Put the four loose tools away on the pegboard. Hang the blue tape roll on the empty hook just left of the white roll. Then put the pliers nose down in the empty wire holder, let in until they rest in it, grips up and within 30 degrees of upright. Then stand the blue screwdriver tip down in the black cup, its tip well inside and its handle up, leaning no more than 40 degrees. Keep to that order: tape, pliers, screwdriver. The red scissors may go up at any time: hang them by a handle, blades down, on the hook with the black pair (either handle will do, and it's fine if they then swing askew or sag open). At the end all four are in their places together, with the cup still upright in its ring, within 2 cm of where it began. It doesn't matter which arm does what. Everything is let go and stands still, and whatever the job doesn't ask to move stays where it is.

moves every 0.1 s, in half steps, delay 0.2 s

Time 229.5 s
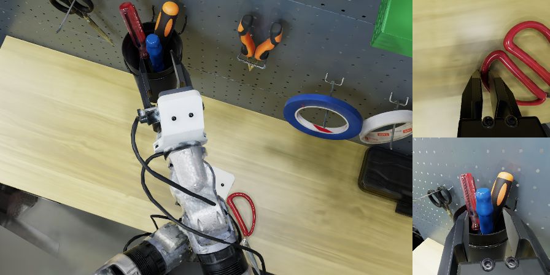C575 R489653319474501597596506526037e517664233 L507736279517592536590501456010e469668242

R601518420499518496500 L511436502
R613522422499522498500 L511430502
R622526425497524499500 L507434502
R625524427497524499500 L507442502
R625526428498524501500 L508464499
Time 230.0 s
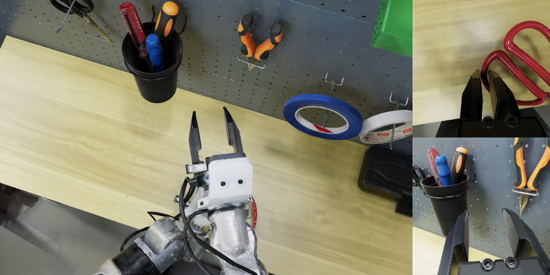C575 R511660301489505599599502511037e525671215 L507724280517591537589502455010e466670239

R627526428500524500500 L510480499
R629526427500526500500 L509492497
R631526426499526498500 L509494497
R633528426499526498500 L510494499
R637532426497526497500 L512494498
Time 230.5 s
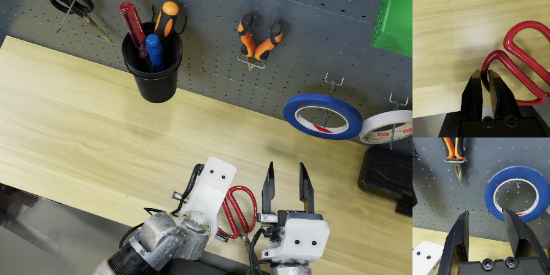C575 R538668284507509599600502493037e530671196 L507720280516591537589502455010e466670239

R623530433497524499500 L508496499
R608524441497522499500 L506496500
R569514461499514498500 L504496501
R539506478499508498500
R517502488
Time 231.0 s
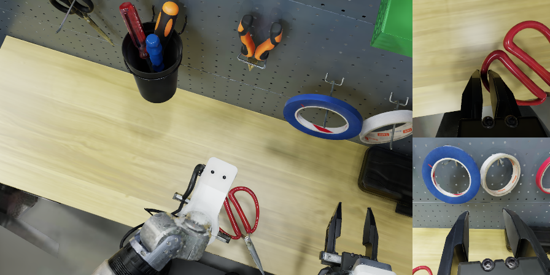C575 R560675272521511597598500479037e531668186 L508720280518591537590501455010e466670239

R511502490
R511502490
R511502490
R508502493
R505500496
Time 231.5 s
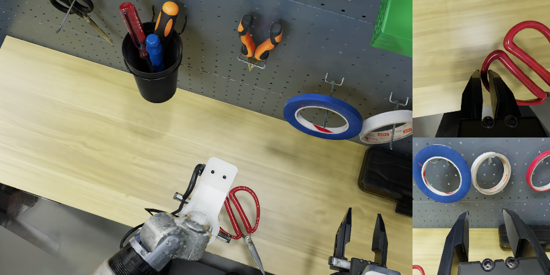C575 R561675271522510597597500478037e532668186 L508720280518591537590500455010e466670239

hold
hold
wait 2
L473480514512498498492
L448458527522496496492
L418432544538494493492
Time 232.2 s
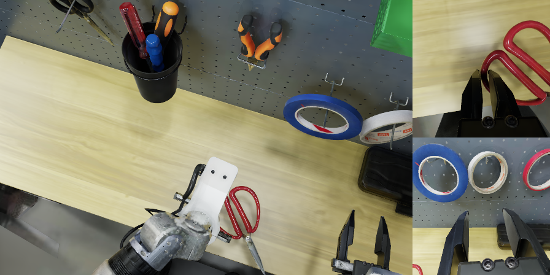C575 R562675270523511597597500477037e532668185 L507719280519591538590500456010e462671238

L406416552545494490492
L400406559551492488492
L406402558550492487492
L403404562550490487492
L397406564552488486492
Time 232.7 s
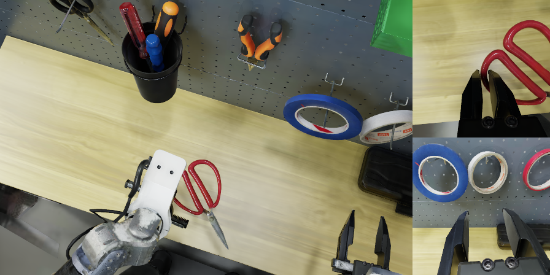C575 R562675270523511597597500477037e532668185 L486703291520573565592508462010e446671233

L394406567555488487492
L393404569555486489492
L394404571555486489492
L391406570556486491492
L387412570557484493492
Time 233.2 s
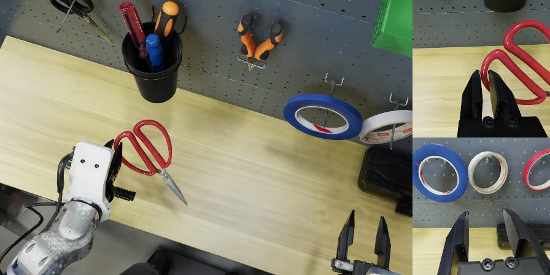C575 R562675270523511597597500477037e532668185 L466685304522542588596508472010e430667228

L387414570559484494492
L389418571561482493492
L393420569562482495492
L411436561556482495492
L425454552548484498492
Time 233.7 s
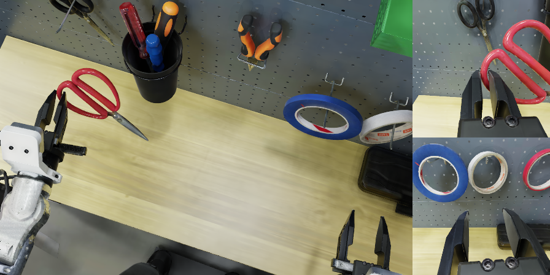C575 R562675270523511597597500477037e532668185 L446666321513496599599506487010e430666231

L449478529528488501492
L465492508512492504492
L478498497505496507492
L482494498502496506492
L481496500502496506492
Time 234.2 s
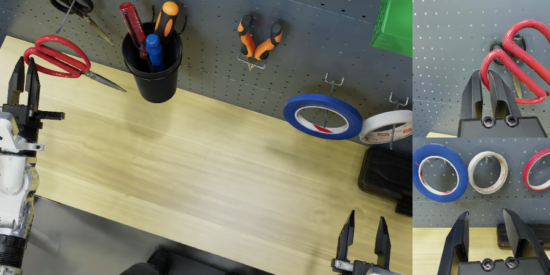C575 R562675270523511597597500477037e532668185 L440663327509480598600505492010e433667238

L483494500502496506492
L487496500502496506492
L491496499
L494498500
L496498499
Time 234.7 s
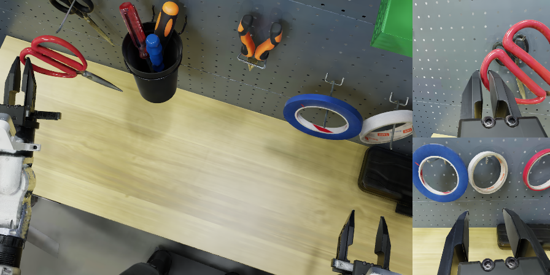C575 R562675270523511597597500477037e532668185 L438662327508479598600507493010e433667238

hold
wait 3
L503498509499502503492
L505496521500504506492
L511500537498504507492
L514506546
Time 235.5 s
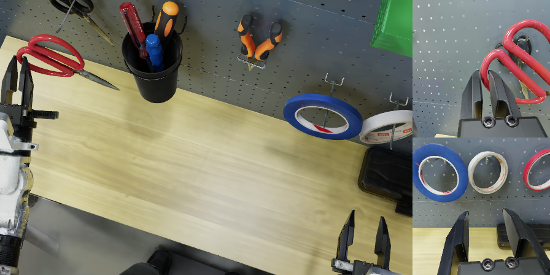C575 R562675270523511597597500477037e532667185 L438661328508479597599509493010e433666240

L519512542
L521520537
L520522527
L522524520
L522524514
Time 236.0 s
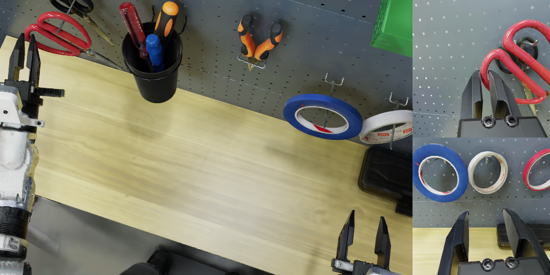C575 R562675270523511597597500477037e532667185 L441663337509479597599511493010e437665248

L521520512
L517512507
L516506503
L515504501
L516502503
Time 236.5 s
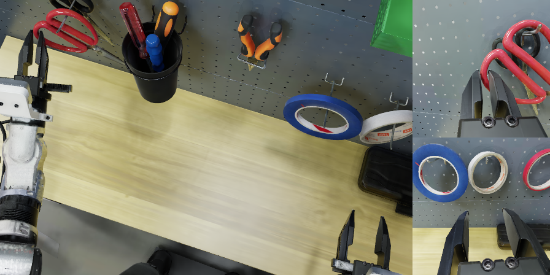C575 R562675270523511597597500477037e532667185 L442666339509480598599511493010e440664252

L516502503
L516504503
L509502501
L506500500
L504500501
hold
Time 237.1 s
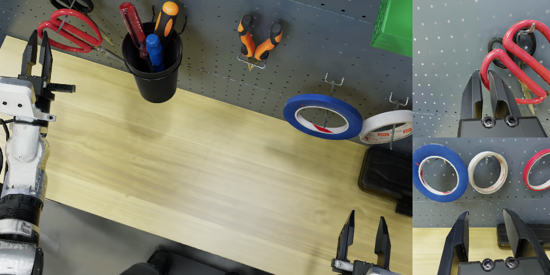C575 R562675270523511597597500477037e532667185 L443666339510480598599511492010e440664252

hold
hold
L500500500500500500514
L500500500500500500511
L500500500500500500507
hold
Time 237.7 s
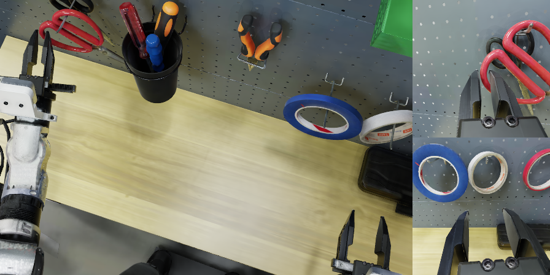C575 R562675270523511597597500477037e532667185 L444666339510480597599511492019e440664252

hold
hold
L495506479
L490508455
L490506440
